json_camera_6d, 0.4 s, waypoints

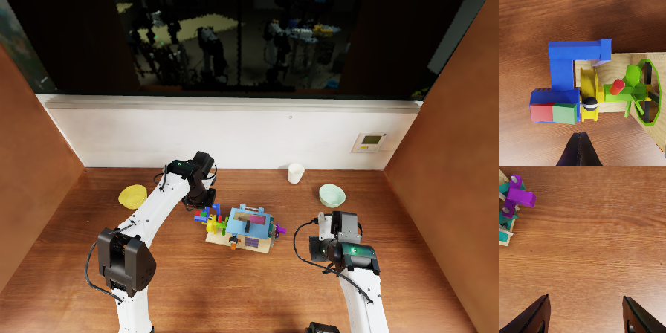R 219 252 715, -4 24 97, 100 -1 5, 43. L -164 141 815, 5 51 86, 98 13 -14, 0. Camera 886, 3 -69 -73
{"right": {"position": [0.219, 0.252, 0.715], "rotation": [-0.022, -0.971, 0.239, 0.999, -0.012, 0.046], "gripper": 0.043}, "left": {"position": [-0.164, 0.141, 0.815], "rotation": [0.180, -0.849, 0.497, 0.982, 0.129, -0.135], "gripper": 0.000}}

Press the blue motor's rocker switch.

{"right": {"position": [0.219, 0.252, 0.715], "rotation": [-0.022, -0.971, 0.239, 0.999, -0.011, 0.045], "gripper": 0.043}, "left": {"position": [-0.173, 0.161, 0.830], "rotation": [0.181, -0.814, 0.552, 0.983, 0.145, -0.109], "gripper": 0.000}}
